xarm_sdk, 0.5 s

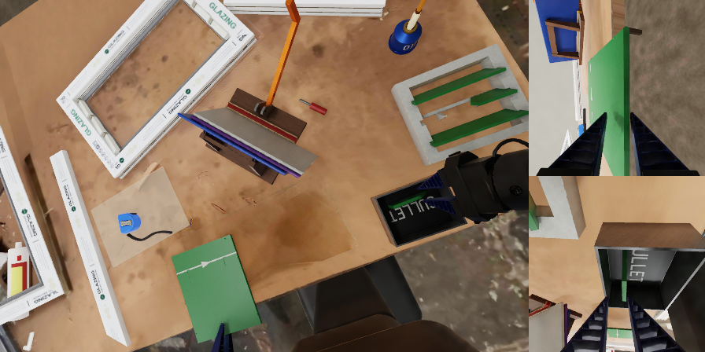R 181 -271 87, 11 37 -92, -99 4 -10, 27. L 45 295 6, 84 -38 -39, -41 2 -91, 32. Camera 258 -78 692, 16 17 -97, -39 -89 -22
right.set_servo_cartesian([181.4, -270.7, 87.2, -173.7, 22.1, -89.9])
right.set_gripper_position(218)
left.set_servo_cartesian([45.1, 294.7, 5.7, -113.2, -8.0, -110.9])
left.set_gripper_position(261)

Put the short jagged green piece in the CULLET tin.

right.set_servo_cartesian([218.9, -336.1, 96.9, -167.2, 16.2, -89.4])
right.set_gripper_position(223)
left.set_servo_cartesian([52.2, 292.3, 27.0, -109.0, -6.5, -111.4])
left.set_gripper_position(149)
